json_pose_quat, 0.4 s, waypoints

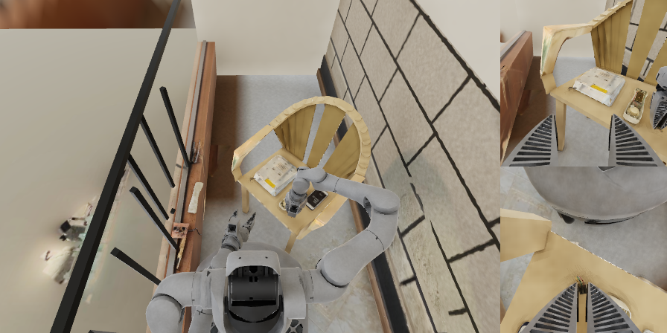R 435 -222 96, -1 0 -100, 34 94 0, 11. L 390 17 201, 85 -28 -45, -25 -96 11, 79. Camera -132 14 1352, 57 -2 -82, -2 -100 1
{"right": {"position": [0.435, -0.222, 0.096], "rotation": [0.004, -0.175, -0.985, -0.001], "gripper": 0.011}, "left": {"position": [0.390, 0.017, 0.201], "rotation": [0.115, 0.847, -0.081, 0.512], "gripper": 0.079}}

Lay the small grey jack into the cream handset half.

{"right": {"position": [0.465, -0.238, 0.132], "rotation": [-0.001, -0.399, -0.917, -0.006], "gripper": 0.000}, "left": {"rotation": [0.116, 0.847, -0.080, 0.512]}}
